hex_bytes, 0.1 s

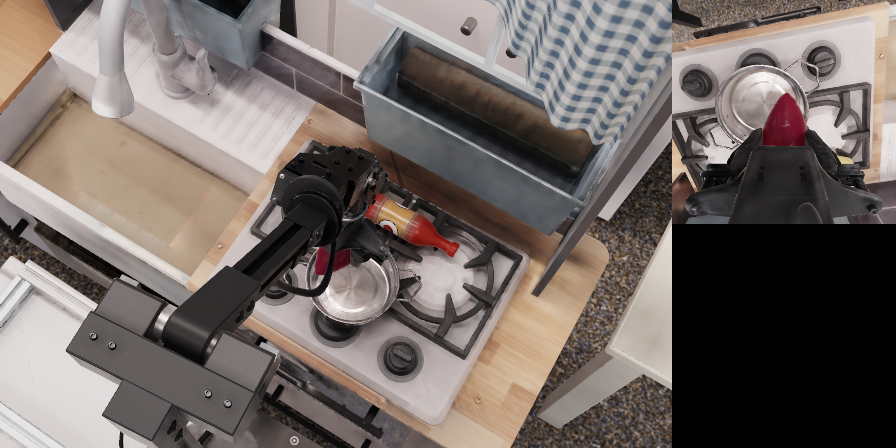R 10 787 306, -1 100 -1, -75 0 66, 36. Camera 881, 0 93 38, 100 0 0

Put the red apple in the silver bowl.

82D7B68818008027F67A5
